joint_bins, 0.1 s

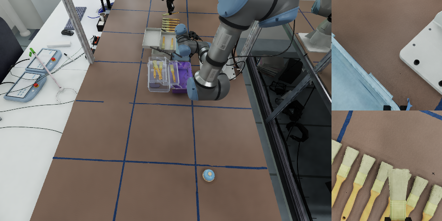R joints 53 -104 111 -67 123 24, 375 -572 111, 0 0 -100, 39 -92 0, 21. L joints -17 -133 -88 -111 -121 51, 208 -54 56, -32 -30 -90, -69 72 0, 16. Camera 380 1118 1009, 0 -56 -83, -100 -3 2

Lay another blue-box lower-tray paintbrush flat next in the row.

131 128 117 138 129 139 0 128 128 128 128 128 128 0
